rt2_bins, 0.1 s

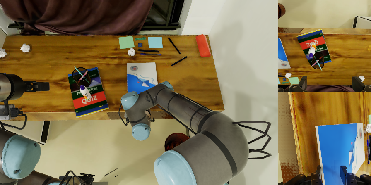R 455 -34 38, 71 -9 -70, 69 -9 72, 41. L 363 369 419, 47 -1 -88, 1 100 -1, 87. Camera 64 18 1011, 42 -2 -91, -1 -100 2

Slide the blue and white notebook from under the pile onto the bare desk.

0 124 129 135 128 127 128 114 128 128 128 128 128 128 0
